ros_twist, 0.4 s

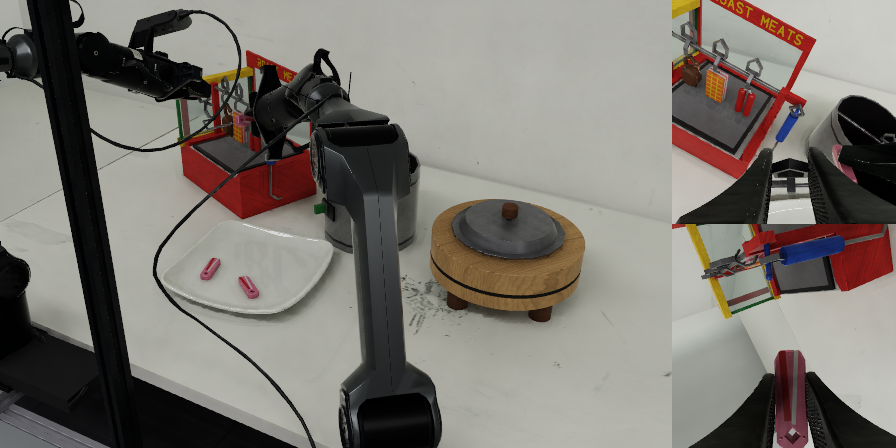R 412 147 230, 40 78 -48, -42 -31 -85, 17. L 379 229 278, 85 -19 -48, -3 -95 32, 21. Camera -546 -541 711, 76 42 -50, 49 -87 0

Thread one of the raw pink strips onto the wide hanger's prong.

right_twist: {linear: {x: -0.002, y: 0.019, z: -0.008}, angular: {x: 0.00, y: 0.00, z: -0.01}}
right_gripper: {position: 0.000}
left_twist: {linear: {x: 0.000, y: 0.000, z: 0.000}, angular: {x: 0.00, y: 0.00, z: 0.00}}
left_gripper: {position: 0.000}
